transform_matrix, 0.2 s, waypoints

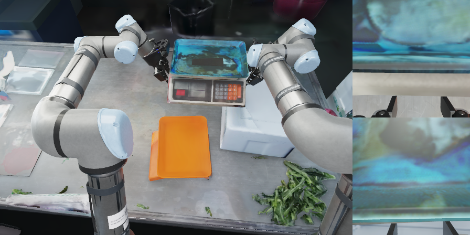R 705 -303 238, 3 50 -86, 100 -8 -1, 59. L 727 39 236, -5 -50 -86, -100 7 1, 58. Camera 2 -32 956, 56 4 -83, 3 -100 -3
right matrix: 0.073 0.997 0.030 0.705 0.861 -0.078 0.502 -0.303 0.503 -0.011 -0.864 0.238; gripper: 0.059
left matrix: -0.052 -0.998 -0.046 0.727 -0.861 0.068 -0.505 0.039 0.506 0.013 -0.862 0.236; gripper: 0.058

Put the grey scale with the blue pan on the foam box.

right matrix: 0.062 0.998 0.033 0.705 0.856 -0.070 0.513 -0.315 0.514 -0.003 -0.858 0.244
left matrix: -0.059 -0.997 -0.042 0.728 -0.853 0.072 -0.516 0.014 0.518 0.006 -0.855 0.241; gripper: 0.059
